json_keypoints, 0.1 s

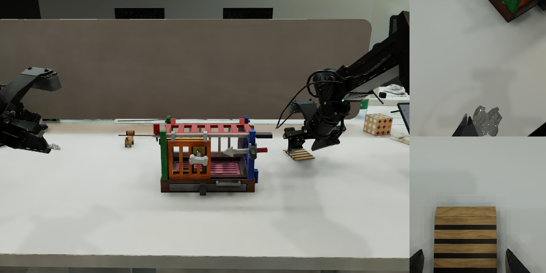R 608 -240 23, 58 19 -79, 30 -95 0, 68. L 299 278 144, 53 -37 -76, -57 -82 0, 0. Camera -228 17 343, 95 0 -32, 0 -100 0
{"right": {"points": [538.6, -262.6, 118.4, 595.0, -198.3, 23.5, 621.4, -282.1, 23.1]}, "left": {"points": [234.8, 322.8, 235.0, 293.1, 270.1, 143.8, 304.5, 286.5, 143.8]}}

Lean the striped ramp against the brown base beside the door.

{"right": {"points": [545.5, -260.8, 113.0, 603.2, -196.8, 18.6, 629.5, -280.4, 18.7]}, "left": {"points": [234.8, 322.7, 235.0, 293.0, 270.0, 143.7, 304.5, 286.4, 143.8]}}
